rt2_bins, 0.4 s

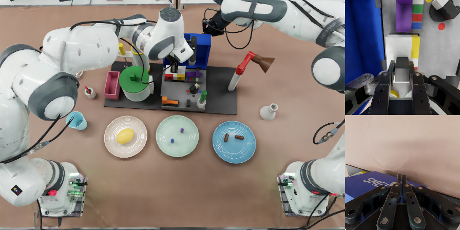R 658 -120 137, 2 51 -86, -5 -86 -51, 0. L 492 22 114, 5 -5 -100, -100 7 -5, 22. Camera -81 26 1034, 34 1 -94, 0 -100 -1

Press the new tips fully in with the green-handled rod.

0 128 128 128 129 128 129 254 129 127 127 128 129 128 254
